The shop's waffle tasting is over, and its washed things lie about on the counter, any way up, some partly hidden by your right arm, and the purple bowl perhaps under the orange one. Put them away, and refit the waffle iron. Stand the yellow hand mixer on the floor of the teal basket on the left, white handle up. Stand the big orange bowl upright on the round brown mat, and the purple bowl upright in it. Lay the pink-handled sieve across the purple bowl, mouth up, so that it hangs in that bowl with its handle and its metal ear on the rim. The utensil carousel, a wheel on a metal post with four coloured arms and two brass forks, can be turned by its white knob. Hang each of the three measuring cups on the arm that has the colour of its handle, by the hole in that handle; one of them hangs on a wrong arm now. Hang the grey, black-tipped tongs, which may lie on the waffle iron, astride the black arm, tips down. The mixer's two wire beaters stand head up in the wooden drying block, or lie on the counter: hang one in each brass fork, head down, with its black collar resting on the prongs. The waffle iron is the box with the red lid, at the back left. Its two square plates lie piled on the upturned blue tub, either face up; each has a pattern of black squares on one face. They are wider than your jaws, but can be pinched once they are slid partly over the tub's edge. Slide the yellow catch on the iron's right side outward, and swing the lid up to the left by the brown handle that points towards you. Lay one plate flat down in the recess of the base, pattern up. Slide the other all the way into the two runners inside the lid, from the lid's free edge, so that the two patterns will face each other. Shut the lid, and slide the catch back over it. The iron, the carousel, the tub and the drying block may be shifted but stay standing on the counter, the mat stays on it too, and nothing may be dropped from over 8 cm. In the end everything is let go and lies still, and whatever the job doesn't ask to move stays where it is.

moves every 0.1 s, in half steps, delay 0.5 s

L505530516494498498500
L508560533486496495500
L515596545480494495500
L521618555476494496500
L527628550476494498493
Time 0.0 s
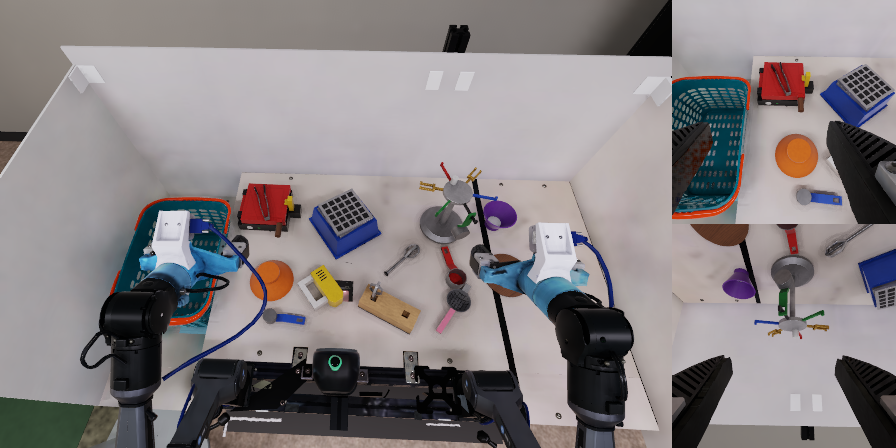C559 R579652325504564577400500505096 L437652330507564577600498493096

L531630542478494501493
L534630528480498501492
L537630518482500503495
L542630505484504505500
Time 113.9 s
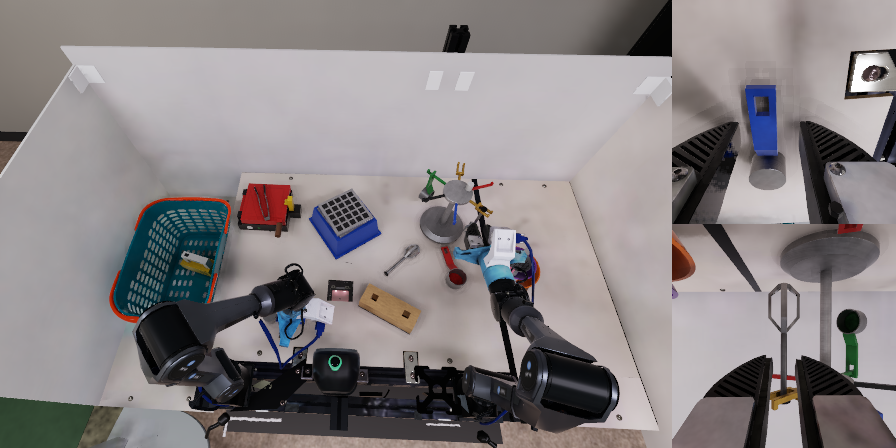C559 R589698365506532595400499506020 L467731313482598499485496401048

L504502502500500498481
L504502502500500500481
L502484500
L502464500
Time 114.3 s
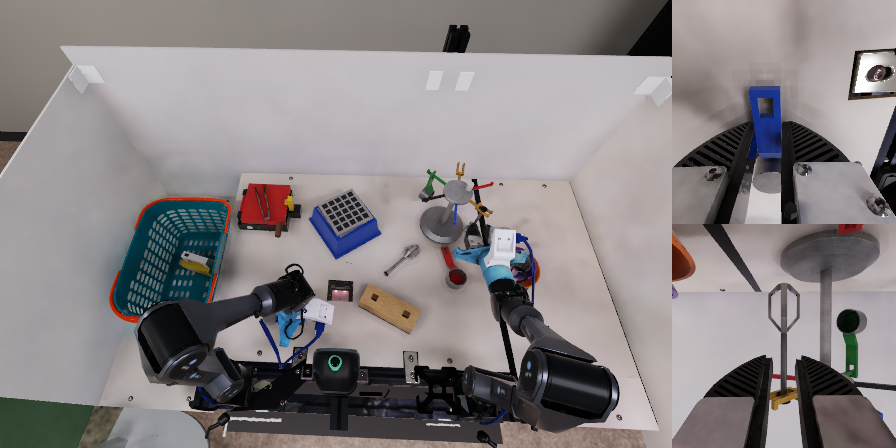C559 R589698365506532595400499506020 L467731313481598499484496401020

L504450502
L502440500
L502456498
L502472496
L502484496
L504488498
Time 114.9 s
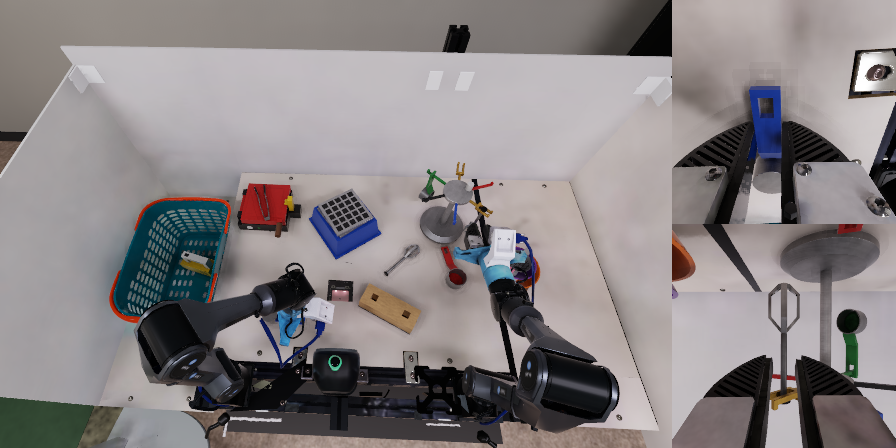C559 R589698365506532595400499506020 L467729313481598499485496401020

L506488498
L506488498
L504490498
L502494498
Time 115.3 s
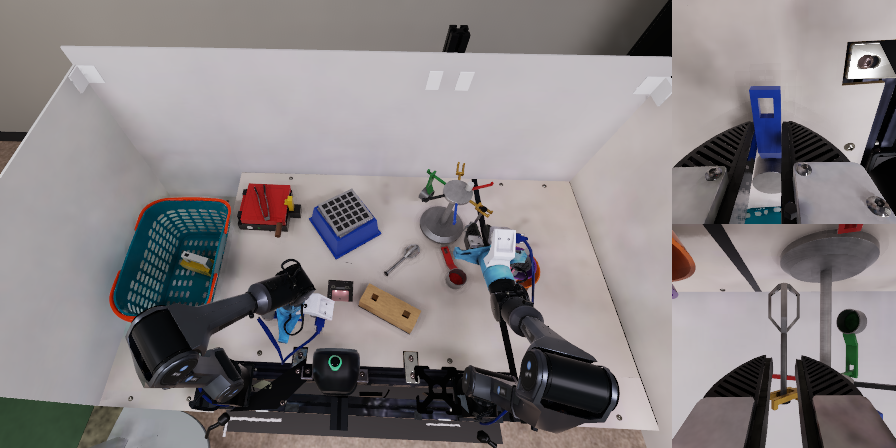C559 R589698365506532595400499506020 L467725314480598500485497401020

L502498496
hold
hold
hold
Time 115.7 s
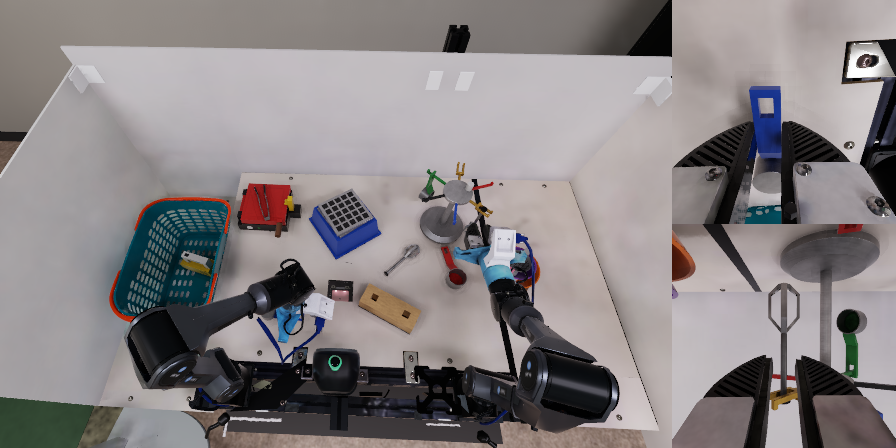C559 R589698365506532595400499506020 L467724314481598500485497401020

hold
R510488475502504500500 L525478518507502488490
R519474449504508500500 L550456533513502479490
R548464433508520499500 L585440543518506467490
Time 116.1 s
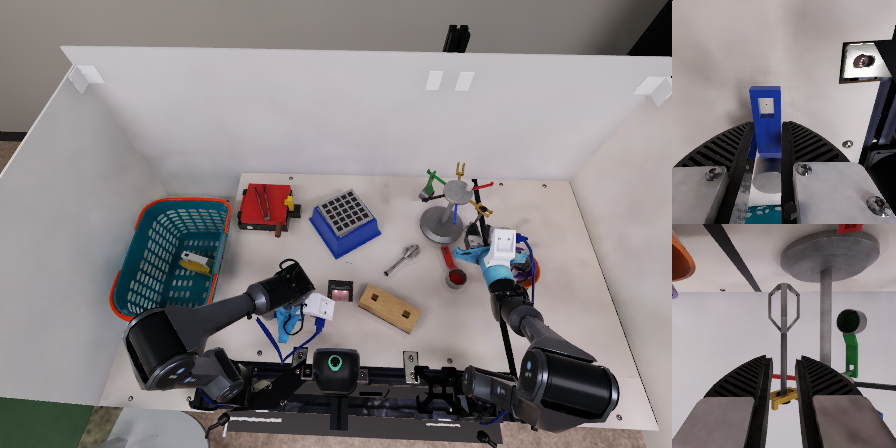C559 R589698365506532595400499506020 L467723313481598500484497401020

R571462428510528497500 L605436545519506459490
R589462427512536493500 L624442538515508455490
R595462428514538493500 L634448533513508453490
R597462426515540489500 L643456527511508453490
R595462424515542489500 L645464521509508452490
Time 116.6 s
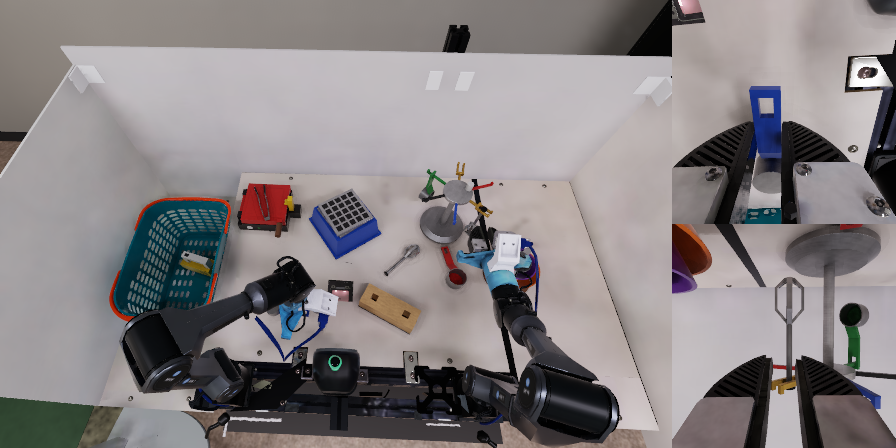C559 R591695360509530595400499510020 L472719316488599504484502401020

R587460419517544487500 L647468517507506452490
R583456417517544485500 L647468517505504452490
R580456409517546483500 L647464517505502452490
R576454405517546481500 L647460517505500452490
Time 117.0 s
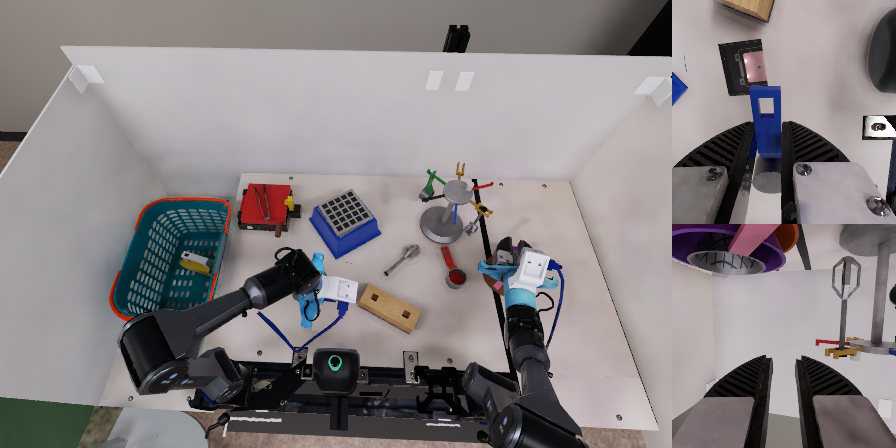C559 R606688348530521593405500530020 L491709322513598512482514403020

R559460416515540483500 L647454517503496450490
R545466427511534485500 L645450519503494448490
R527476456507520490500 L641442523503490448490
R513486479504510494500 L639436527505488446490
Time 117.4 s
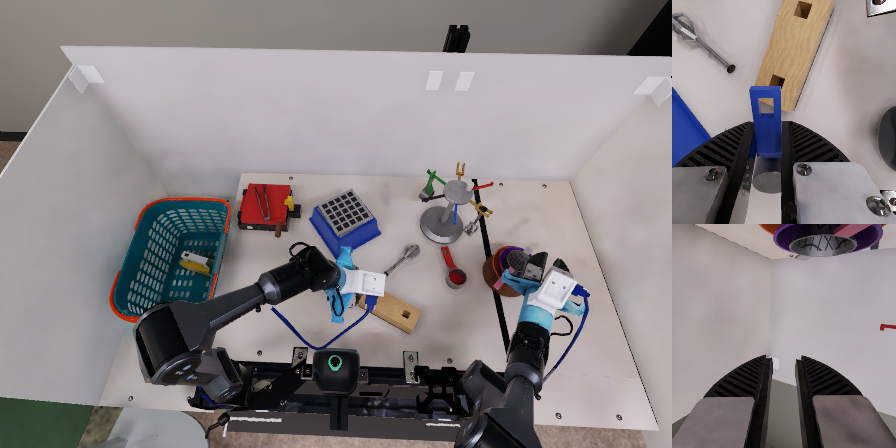C559 R623682333556510582418503556020 L516703324540590514484522404020

R504490494 L634430531506484444490
R500492498 L632426536506480444490
R500492500 L624426542504474444490
R502494500 L615424547504470444490
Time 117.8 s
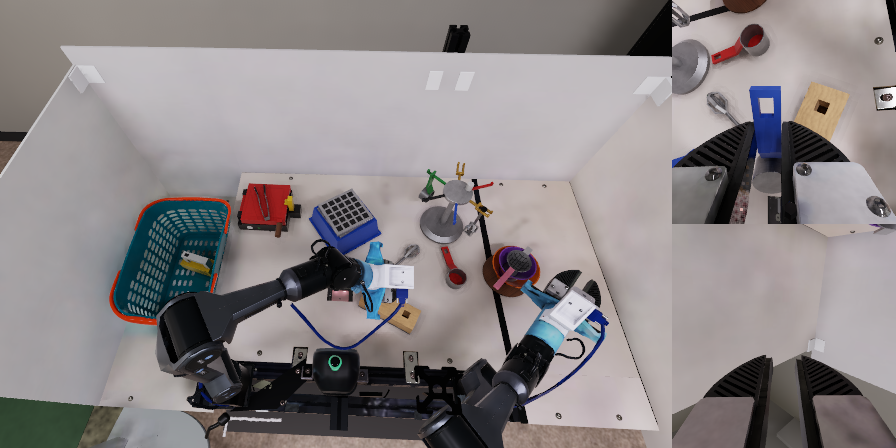C559 R631678322571501570430504571020 L536697326560579515490526404020

R502494500 L599430554504464444490
R500496500 L586434560503460446490
R500498500 L566446562501456450490
L552454563499454452490
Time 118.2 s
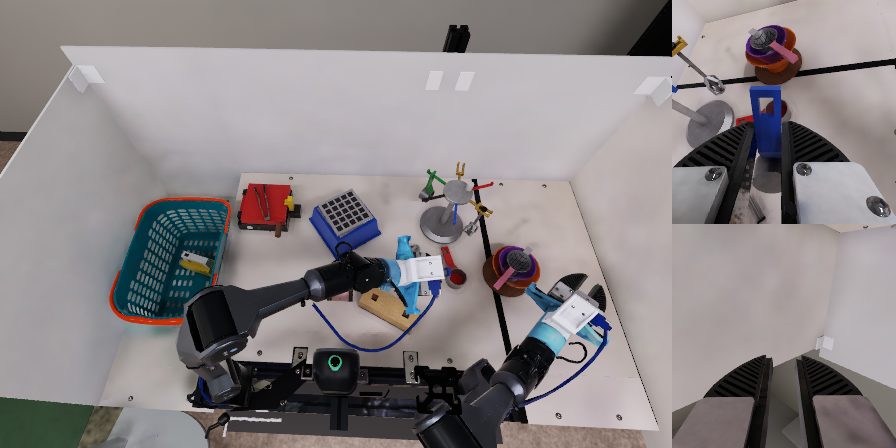C559 R632677320573500568432505573020 L558688329578558521505528404020

L532470566497448458490
L518482565496444462490
L498500562498442470490
L484516557498440474490
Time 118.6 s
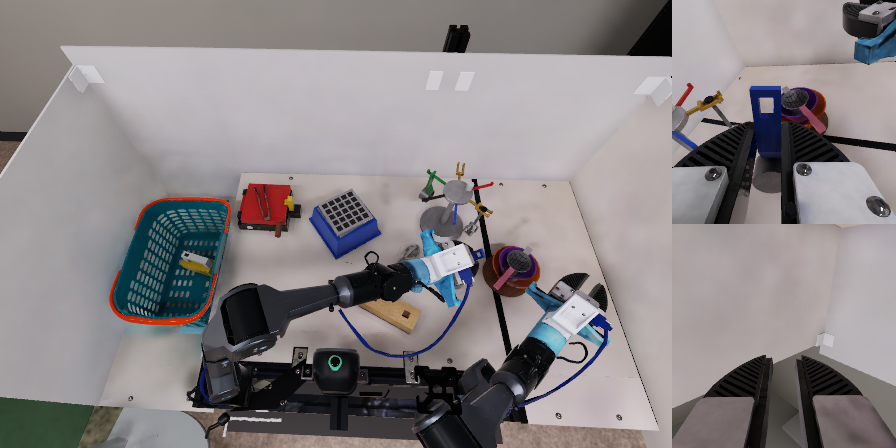C559 R632676320573498568432505573020 L575679335586535537529525408020

L467534550497438482490
L455546543495438486490
L444560535495436492490
L436568526492436496490
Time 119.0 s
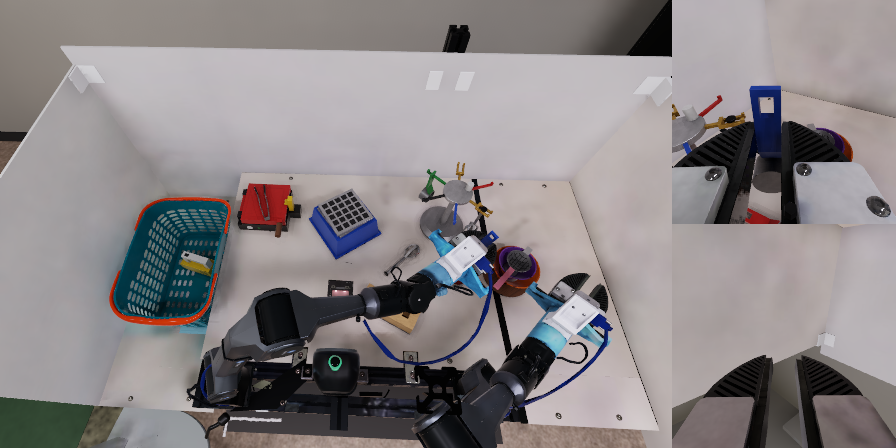C559 R632676320573498568432505573020 L583677344577516561560511421020

L441568538494444500490
L451562553496454504490
L468536560500470504490
L482514559502482504490
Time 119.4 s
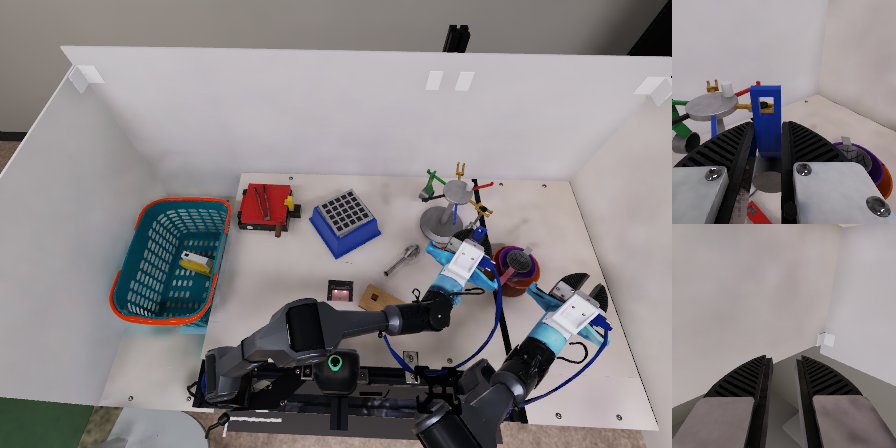C559 R632676320573498568432505573020 L579683349558513580581502441020

L485496545504490502490
L486490527506494500490
L489494515504496500490
L494494508
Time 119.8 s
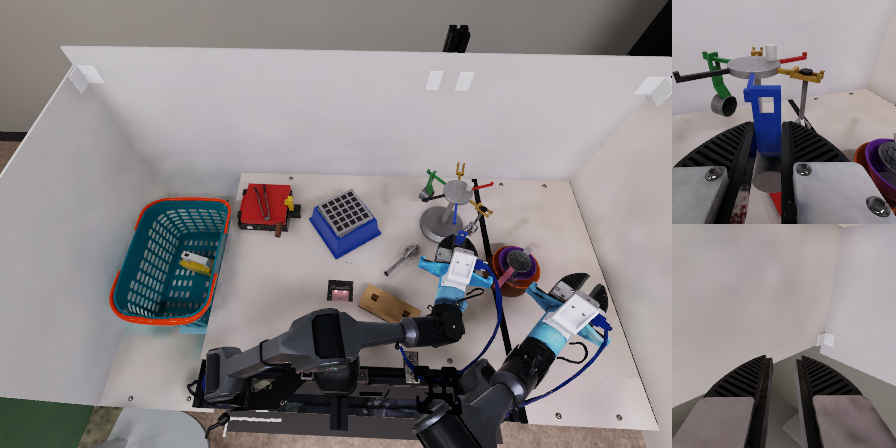C559 R632676320573498568432505573020 L574695353535517592594500465020

L496494506
L496494506
L496494506
L496494506
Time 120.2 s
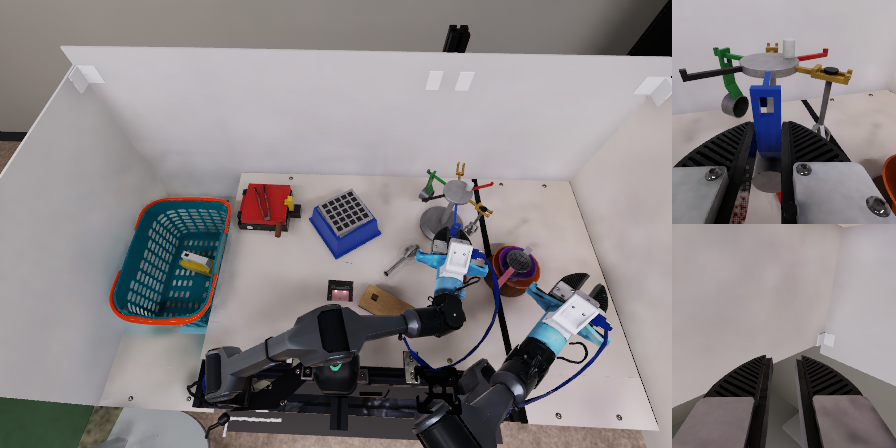C559 R632676320573498568432505573020 L572696359530518594595500470020

L496496506
L496498504
hold
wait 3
L498504502500498502490
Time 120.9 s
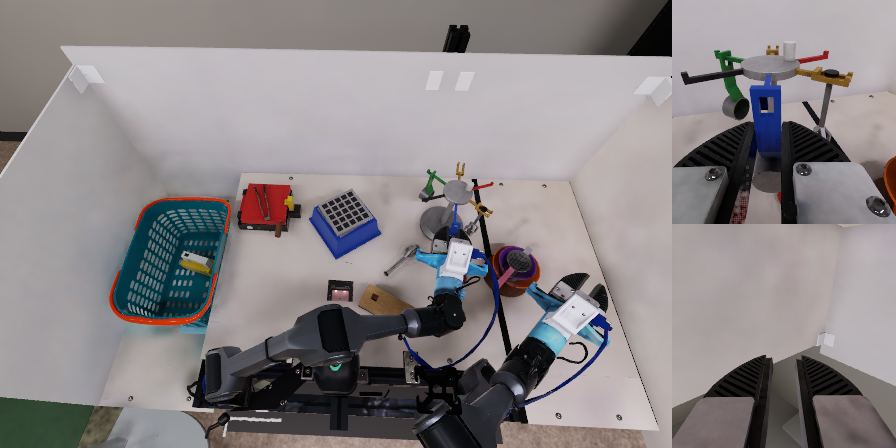C559 R632676320573498568432505573020 L572696360529517594595501470020

L496506504
L496504504
L498502502
hold
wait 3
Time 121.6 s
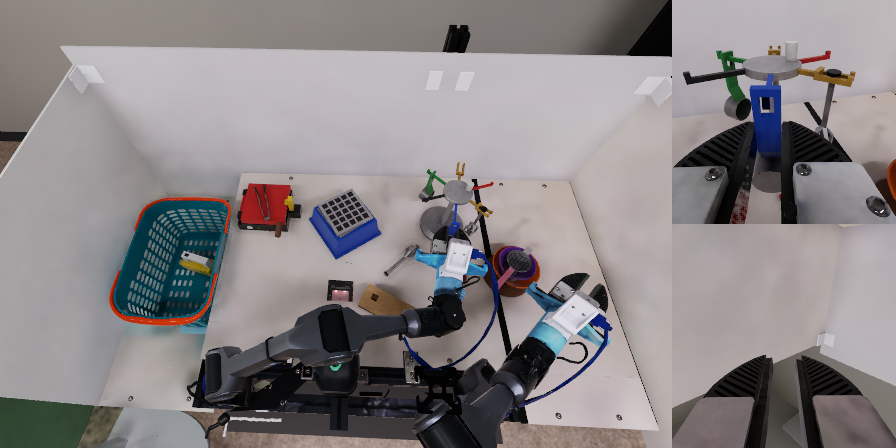C559 R632676320573498568432505573020 L571696360529516594596502471020

L498502504
L498500508
L499500508
L501502508
L504502504
L506502502
L506502502
L506504502
L506504504
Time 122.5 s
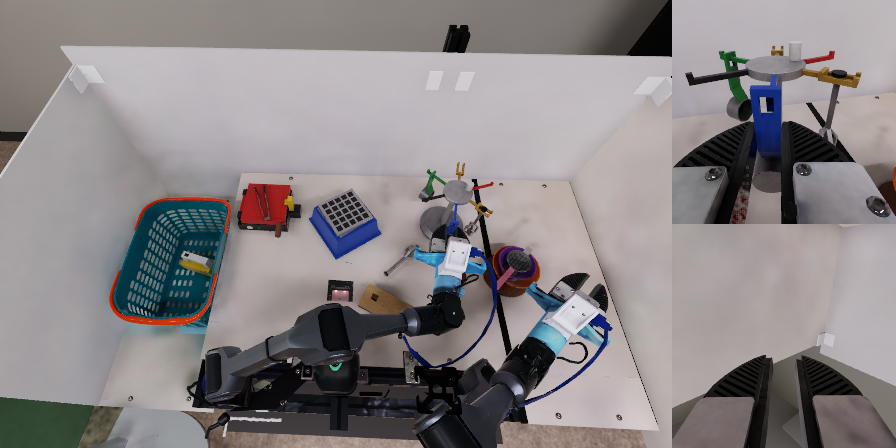C559 R632676320573498568432505573020 L570696361527516595596502472020

L506506504
L507504508
L507504512
L505504512
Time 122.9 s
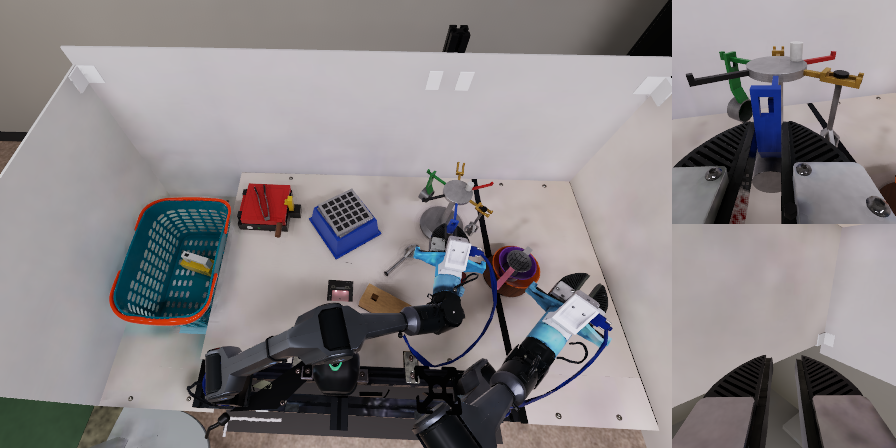C559 R632676320573498568432505573020 L570696362527516595596502472020

L503504512
L499504512
L499504514
L499504514
L499504514
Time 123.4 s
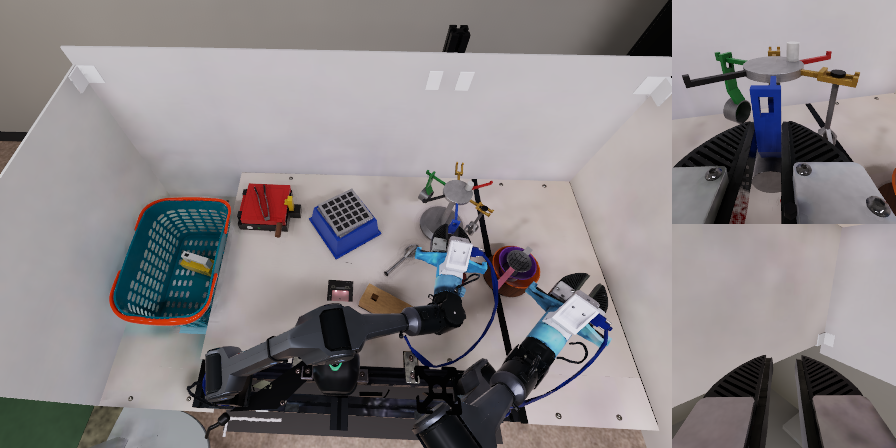C559 R632676320573498568432505573020 L572696361528516595596502471020

L497504514
L493504514
L491504511
L491504509
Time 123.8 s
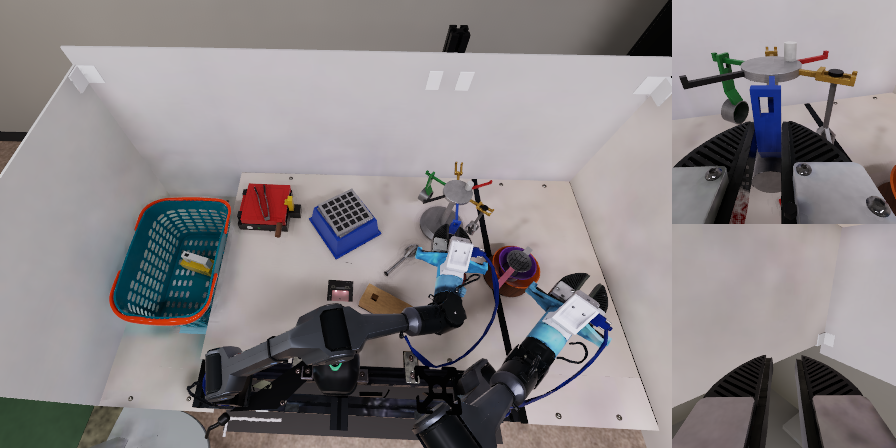C559 R632676320573498568432505573020 L572696361529516595596502471020

L494504506
L496502502
hold
hold
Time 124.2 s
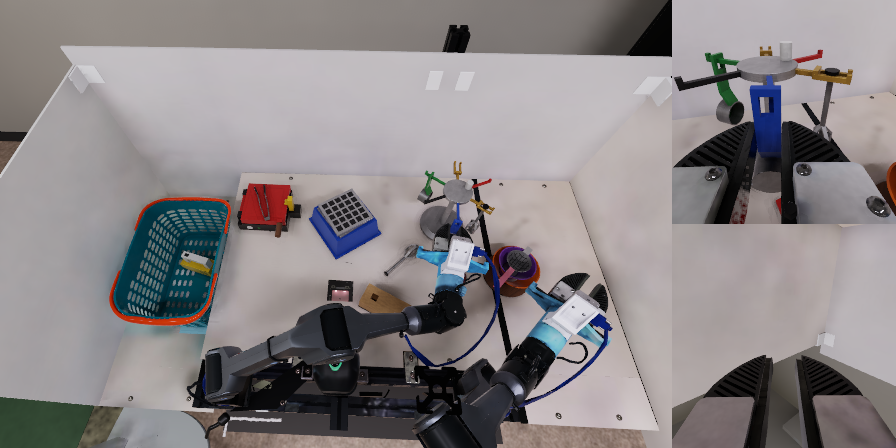C559 R632676320573498568432505573020 L573696362530516594595502470020

L498502494
L499502488
L499502486
L503500486500494500490
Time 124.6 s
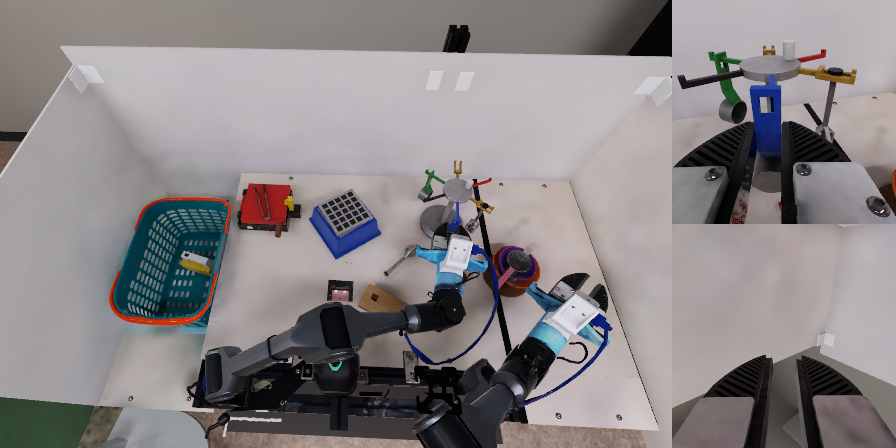C559 R632676320573498568432505573020 L572696363529516594595502470020

L511500485500490500490
L511500483498492500490
L509500485
L507500484
L509500485
L509500485
L509500485
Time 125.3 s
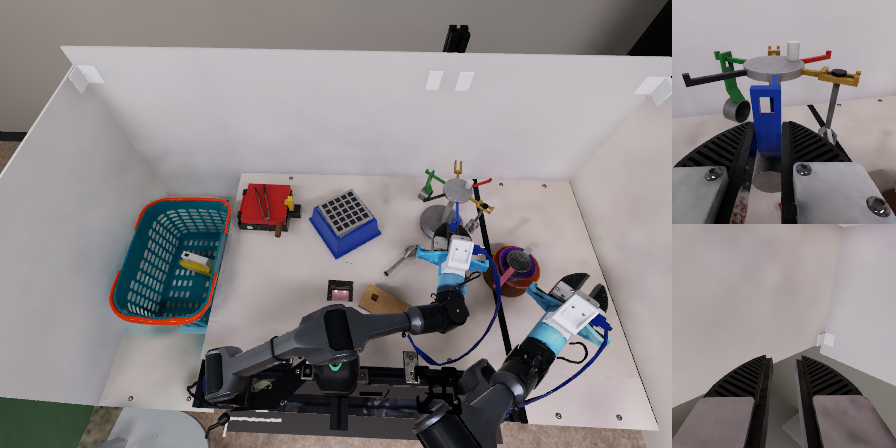C559 R632676320573498568432505573020 L572696363525516596597501475020

L509500487
L507500486
L509498487
L507496490
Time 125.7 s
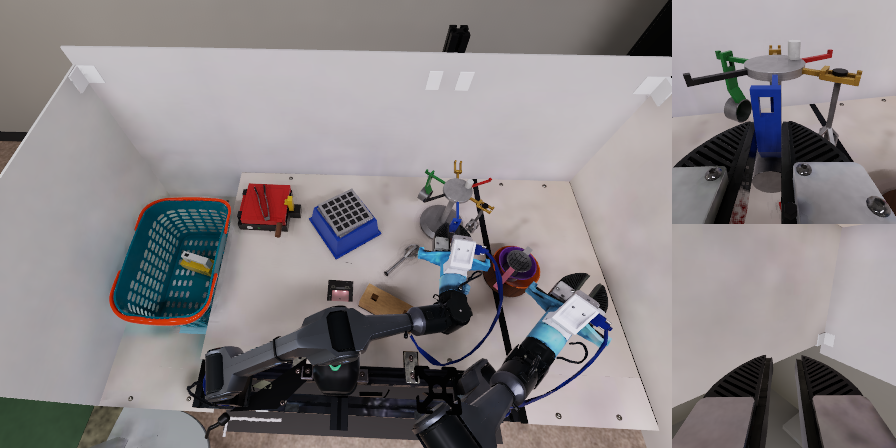C559 R632676320573498568432505573020 L572696362523517596597502476020

L504496492
L504496492
L504496494
L504496494
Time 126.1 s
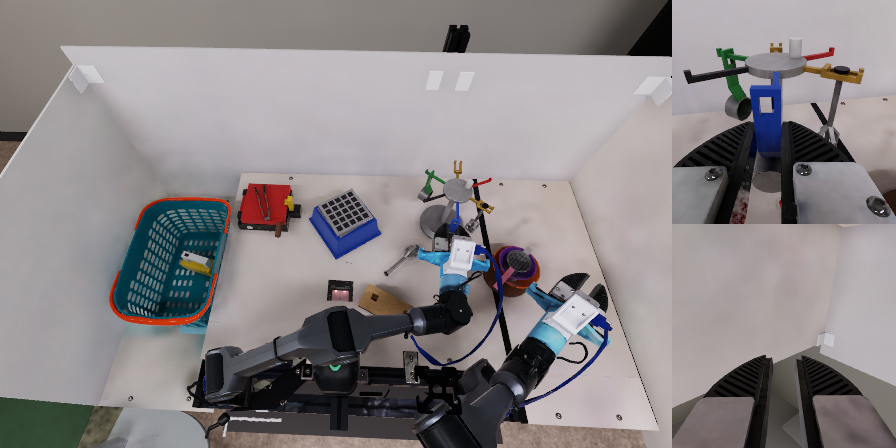C559 R632676320573498568432505573020 L572697362523517596597502477020

L502496496
hold
hold
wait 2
L502496498502502498490
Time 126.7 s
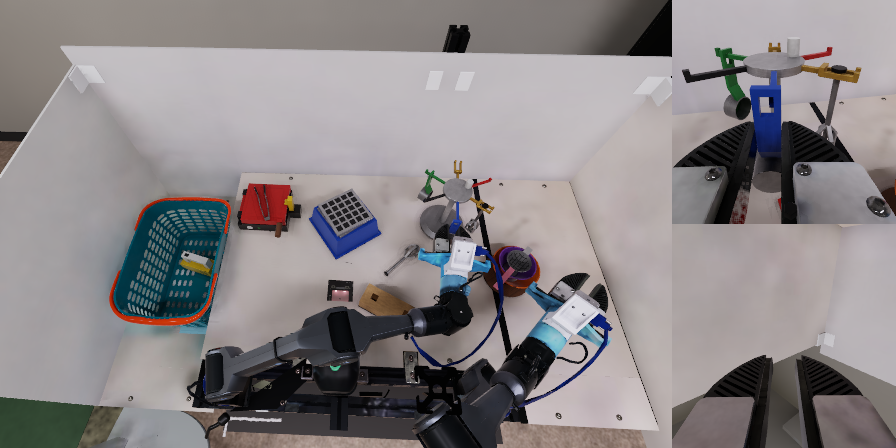C559 R632676320573498568432505573020 L572697362523517596597502476020

L506494496
L506494496
L506494496
L504494498
L504494500
L504494500
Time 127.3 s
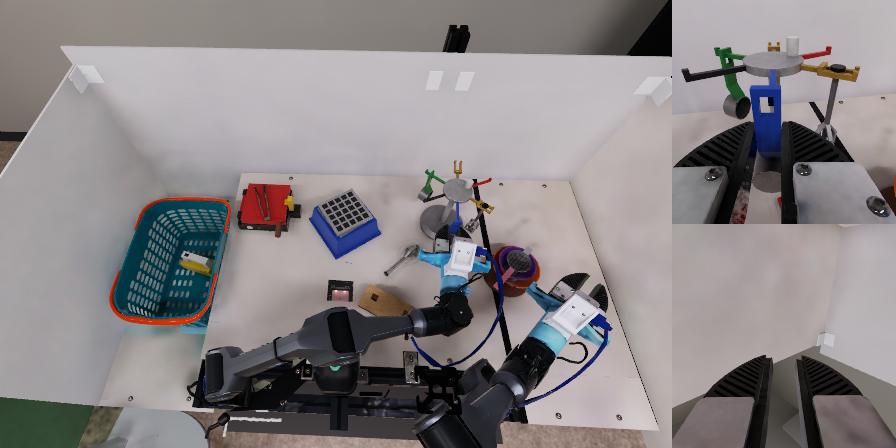C559 R632676320573498568432505573020 L572697361523517596597502476020

L504494500
L504494500
L502496500
hold
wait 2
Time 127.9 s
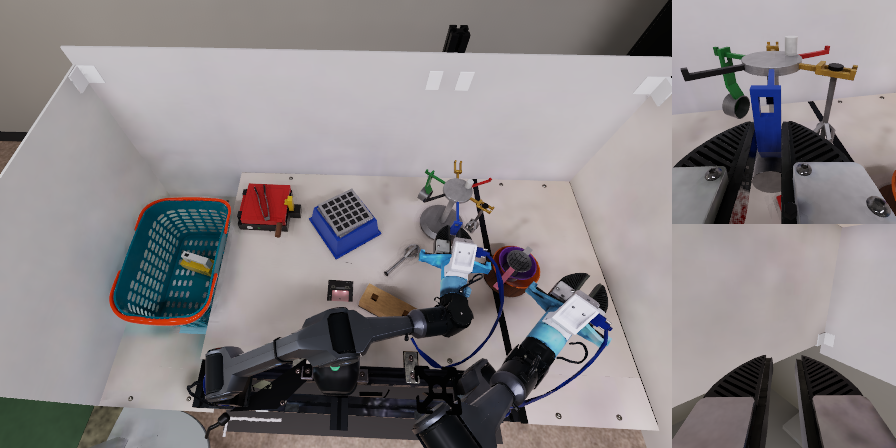C559 R632676320573498568432505573020 L573697361524517596597502476020

hold
L502500504
L501498510
L501498512
